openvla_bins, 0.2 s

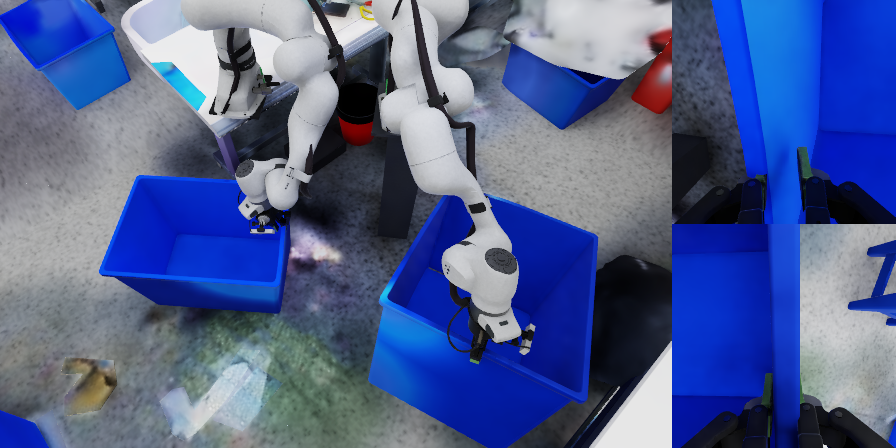R 367 344 1160, 4 78 62, -45 57 -69, 13. L -208 13 1664, 23 55 80, -97 5 25, 23. Camera 1802, -3 -52 -86

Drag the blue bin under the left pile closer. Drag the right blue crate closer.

128 128 128 128 128 128 1 128 128 128 128 128 128 0
